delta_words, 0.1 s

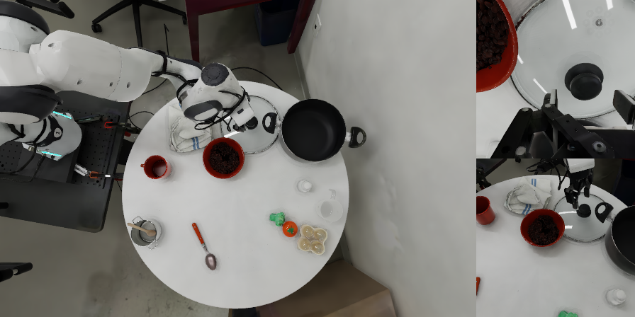R 26 936 283, 27 96 -6, 21 1 98, 66. Camera 1026, -1 99 14, 100 1 0

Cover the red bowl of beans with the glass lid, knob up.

R right 11 down 14 away 3 tipaway 0 close 1
